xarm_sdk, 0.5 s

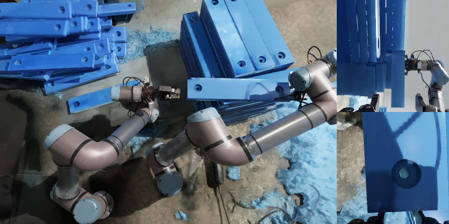R 232 -896 357, -2 -4 -100, 93 -38 0, 47. L 389 -370 353, -31 -95 0, 0 0 100, 56. Camera 58 -217 1265, 27 -8 -96, -30 -95 0
right.set_servo_cartesian([232.3, -895.6, 356.9, -179.8, 2.7, 67.8])
right.set_gripper_position(452)
left.set_servo_cartesian([389.2, -370.4, 352.8, 89.9, 0.1, -17.9])
left.set_gripper_position(547)

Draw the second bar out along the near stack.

right.set_servo_cartesian([229.0, -888.0, 356.3, -180.3, 2.5, 66.7])
right.set_gripper_position(445)
left.set_gripper_position(539)
